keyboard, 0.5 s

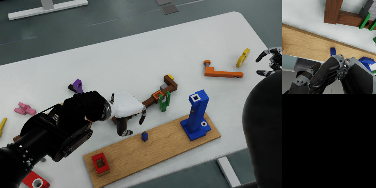R 331 654 560, -98 13 14, 11 -20 97, 29, tips -46 123 179, -51 175 197, -52 124 145, -72 130 134, -91 136 124. L -15 780 434, 41 85 -32, 66 -4 75, 32, tips 51 109 186, 55 178 196, 55 125 144, 76 130 135, 96 133 126. Camera 858, 0 82 58, 100 0 0

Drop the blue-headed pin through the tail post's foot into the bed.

R> d11 f1 w3 e1 j1 z5 L> d7 f4 w1 e1 j1 x2
